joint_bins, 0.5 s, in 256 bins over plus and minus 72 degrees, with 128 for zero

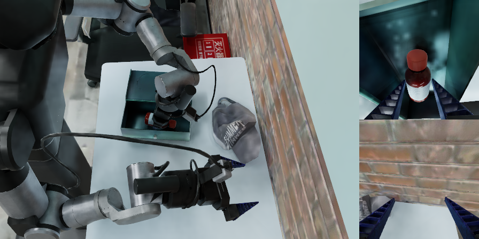R joints -9 -9 -3 -117 -18 44 -96, 532 -209 230, 95 17 -26, 17 -99 -1, 103. L joints -64 35 -71 -82 74 88 45, 288 128 29, -23 11 -97, -29 -96 -4, 57. Camera 338 -529 1057, 3 54 -84, 100 -5 0

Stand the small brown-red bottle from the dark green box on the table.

128 128 128 128 128 128 128 255 128 128 128 128 128 128 129 0
